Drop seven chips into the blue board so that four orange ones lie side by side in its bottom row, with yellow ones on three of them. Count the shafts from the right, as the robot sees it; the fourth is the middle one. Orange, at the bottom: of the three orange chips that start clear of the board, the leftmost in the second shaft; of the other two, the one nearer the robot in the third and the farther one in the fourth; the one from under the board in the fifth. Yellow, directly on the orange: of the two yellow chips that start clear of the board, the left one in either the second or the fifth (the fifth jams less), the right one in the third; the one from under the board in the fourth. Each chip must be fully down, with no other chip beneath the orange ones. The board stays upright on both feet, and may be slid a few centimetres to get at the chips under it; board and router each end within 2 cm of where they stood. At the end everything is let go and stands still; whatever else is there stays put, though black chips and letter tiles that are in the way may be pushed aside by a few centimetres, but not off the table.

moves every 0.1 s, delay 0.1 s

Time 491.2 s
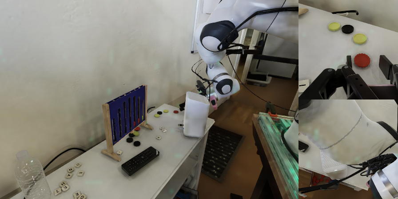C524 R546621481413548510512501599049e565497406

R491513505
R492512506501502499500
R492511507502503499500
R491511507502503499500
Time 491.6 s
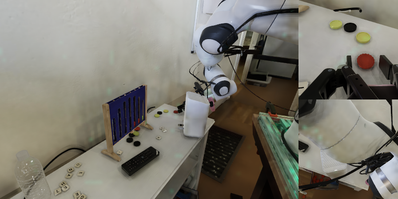C524 R544623481413549509511501599049e565499406

R491511507502503499500
R492510506501503499500
R493509506501503499500
R495508505501503500500
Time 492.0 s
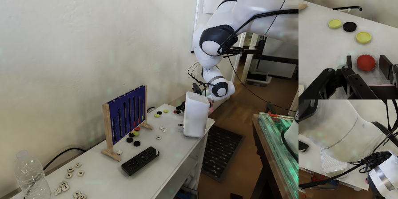C524 R542625482413549509511501599049e565500406

R497506505502503500500
R498505505502504500500
R498504505502504500500
R498504505502503500500
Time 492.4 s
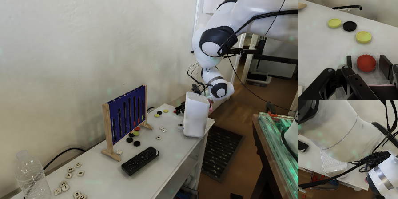C524 R541625482413549510512501599049e565501406

R498503503
R499503502
R500503501
R501503500
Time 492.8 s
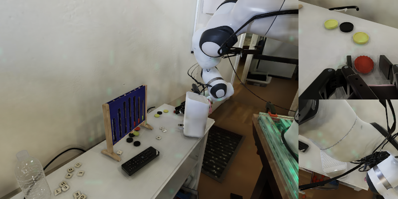C524 R541625483413548512514500599049e565501406

R501503499
R501503499
R501503499
R501503499
R501502499
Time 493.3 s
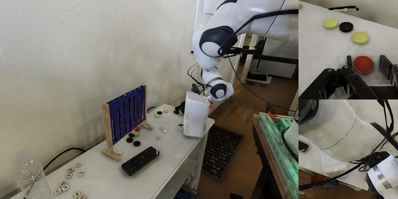C524 R541625483413548512513500599049e565501406

R501502499
R501502499
R501503499499501499460
R501503499499501499460
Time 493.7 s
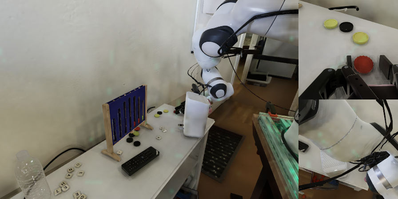C524 R541625484413548513514499599041e565501406

R500503498499500499460
R499503494498499499464
R499504493498499499470
R499504493498499499470
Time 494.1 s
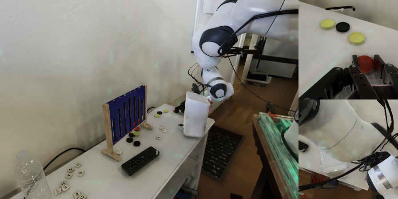C524 R541625485414548514515499599031e565500406

R499504493498499499470
R499504493
R499504493
R499504493
R499504493
R499504493
R499504493
R499504493
R499504493
R496498492498498496490
R494492491497497494490
R489482486497493486490
R485471482496489480490
R483461477496486476490
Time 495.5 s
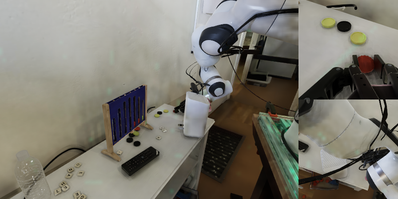C524 R540625484418557509509498600031e562498402

R482452475497485476490
R485448473499484478490
R488448472499483480490
R492450471500482482490
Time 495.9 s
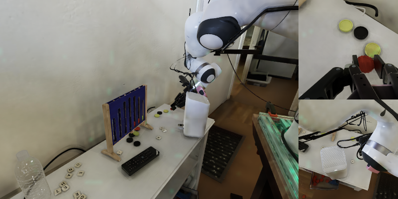C524 R533614476437578494487498599031e555490388

R494452471500482484490
R494454470501481485490
R493455469502480486490
R492456467503479487490
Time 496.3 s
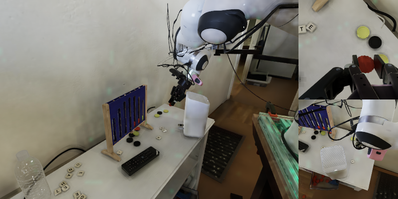C524 R531606470452587486467498595031e552485378

R492456466503479487490
R492456465504478489490
R492456464504477490490
R493457463505476491490
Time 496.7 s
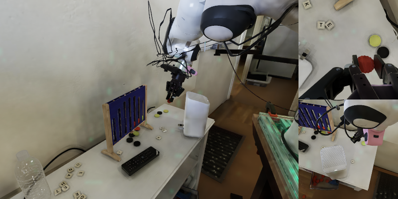C524 R527597463469594482446498584031e551482367

R494458463505476492490
R494459462505475493490
R495459462505475493490
R495460462505475494490
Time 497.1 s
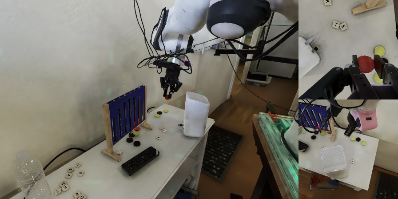C524 R523588454484597484425498567031e551479355

R494460463505475495490
R494461463505475496490
R494462463505475496490
R494463463506475497490
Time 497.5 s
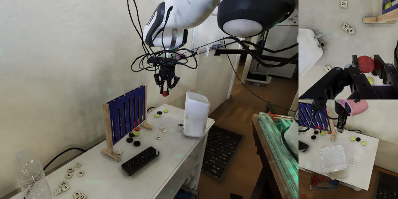C524 R518580446494599490410499544031e552477342

R494464463506475498490
R494465462506474498490
R494466462506474499490
R493467463506475499490
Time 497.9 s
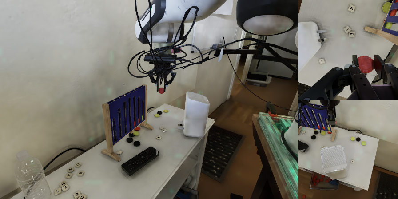C524 R513573438499600499401500517031e556476330

R493469463505475500490
R492470464505475500490
R491471465505474501490
R490473467506474502490
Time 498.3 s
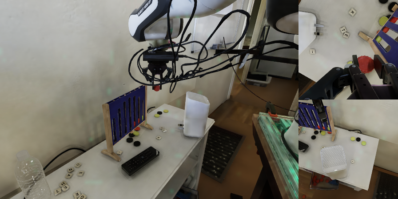C524 R507567429499600509401500490031e561475319

R489474467506475502490
R487477468506475503490
R485479469505475503490
R483482472505475504490
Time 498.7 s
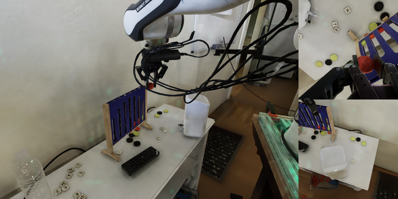C524 R499562421494598519407501463031e567474310

R480484474505475505490
R477488477505475507490
R475492479504475508490
R485496484501483506490
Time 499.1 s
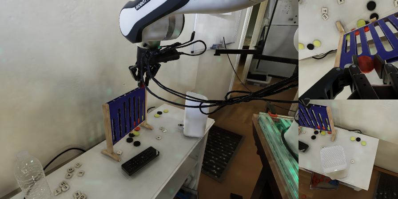C524 R490559415484595525420503440031e571475305

R486499487501484506490
R486499490501485507490
R485499490501485507490
R491498490499489505490
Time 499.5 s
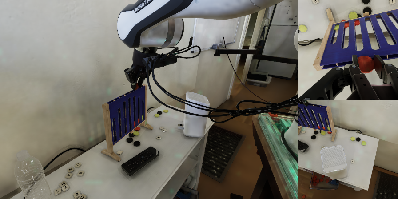C524 R484561413475593528432504427031e572475304

R492498491499489506490
R492497492499489507490
R492497493499489507490
R494497493498489507490
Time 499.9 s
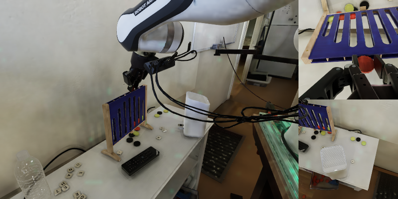C524 R480562413468590529440504420031e572476303

R496496494498491506490
R496496495497492506490
R495497495498492506490
R496496495497493506490
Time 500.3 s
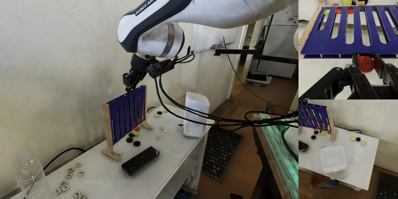C524 R478563413463588528446504416031e572476304

R498495495496495504490
R500494495496497503490
R501493495495498503490
R501493494495499503490
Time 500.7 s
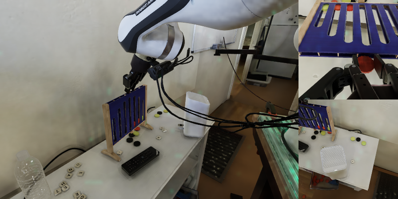C524 R478563413461588528449504414031e571475304

R501493495495499503490
R501494495495499503490
R501495496496499502490
R501496497
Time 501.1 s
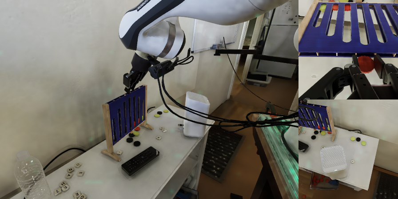C524 R478562412458588525449500414031e572473305

R501497498
hold
hold
hold
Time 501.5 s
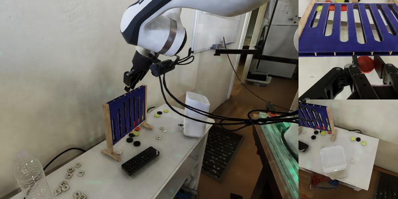C524 R478562411457588522450498414031e572470306

hold
R500503501
R499506501
R499508502
R499511502
R499512502
R498512503
R498510504
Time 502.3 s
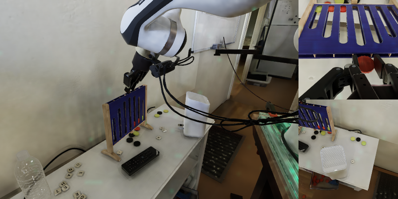C524 R478563410458588522450498413031e572470306

R498508505
R497507505
R497506505
R497506504
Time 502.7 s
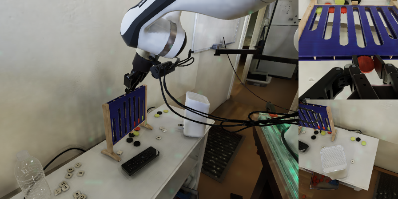C524 R478563411458588522450498414031e572471306

R497505503
R499506502
R500506501
R501506501
